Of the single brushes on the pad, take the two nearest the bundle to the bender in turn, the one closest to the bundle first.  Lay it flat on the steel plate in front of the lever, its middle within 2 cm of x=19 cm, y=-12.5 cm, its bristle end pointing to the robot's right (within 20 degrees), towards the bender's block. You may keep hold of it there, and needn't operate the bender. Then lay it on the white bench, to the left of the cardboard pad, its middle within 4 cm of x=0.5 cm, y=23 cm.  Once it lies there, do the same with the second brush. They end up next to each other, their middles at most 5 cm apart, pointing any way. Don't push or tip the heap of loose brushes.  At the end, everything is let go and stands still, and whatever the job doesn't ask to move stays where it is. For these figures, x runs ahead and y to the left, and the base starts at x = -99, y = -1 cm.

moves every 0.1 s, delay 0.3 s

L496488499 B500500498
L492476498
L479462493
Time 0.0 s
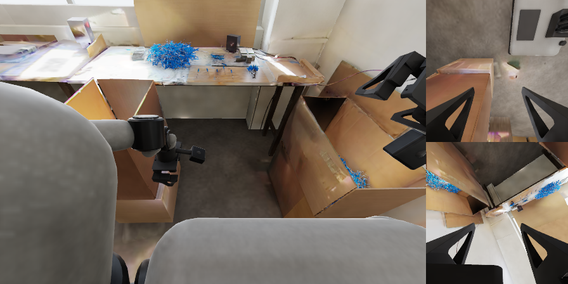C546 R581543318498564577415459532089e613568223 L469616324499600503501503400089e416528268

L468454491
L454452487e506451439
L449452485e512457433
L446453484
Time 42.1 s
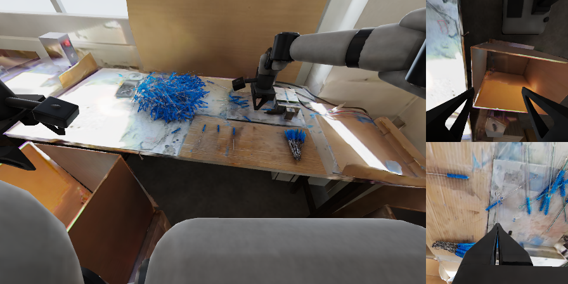C546 R541590382495600501499499600000e576514302 L416564306499600503501503400089e427499214

R437499476500482499500
R436502475500481498500
R436503475501481498500
R435505473500481498500
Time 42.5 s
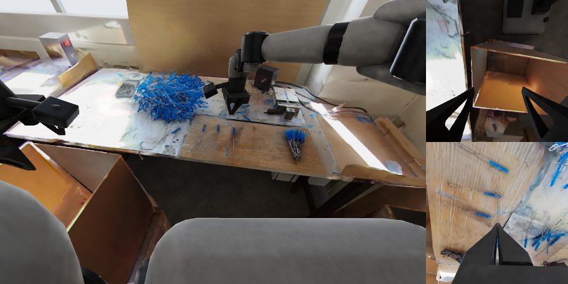C546 R516589372495600499475500597000e568512303 L416564306499600503501503400089e427499214

R436506473500481499500
R442508477500482499500
R450510480500485499500
R458512483500488499500
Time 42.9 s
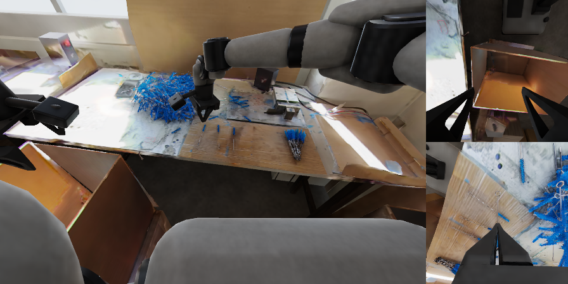C546 R490590362497600498451500587000e556513305 L416564306499600503501503400089e427499214

R463512484500489499500
R475515489500492499500
R485517493500495499500
R493514498
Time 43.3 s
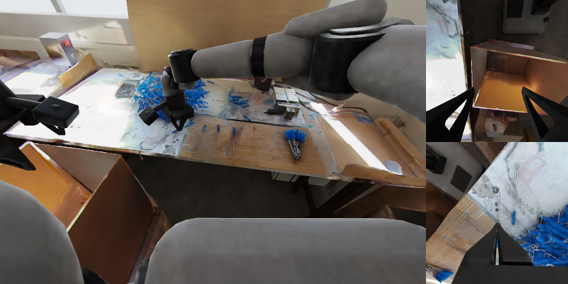C546 R471594354498600499435500576000e544517306 L416564306499600503501503400089e427499214

R499511500
R502509500
R501507501
R501505501
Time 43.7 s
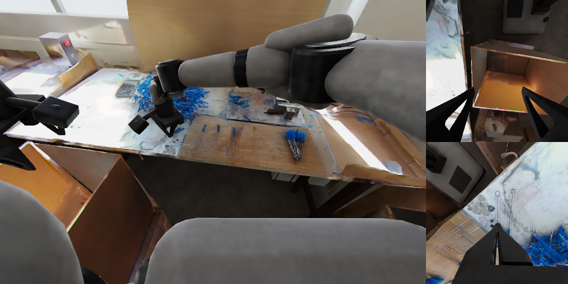C546 R465598352498600497431501572000e539520307 L416564306499600503501503400089e427499214

R501503501
R501502501501500499518
R500501501501500500518
R501501501501500500513
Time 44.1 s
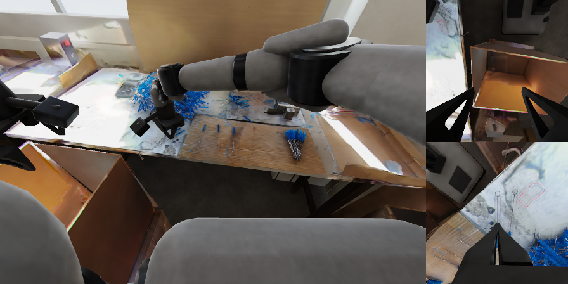C546 R465600352498600497431501572000e539521307 L416564306499600503501503400089e427499214

hold
R502502501
hold
hold
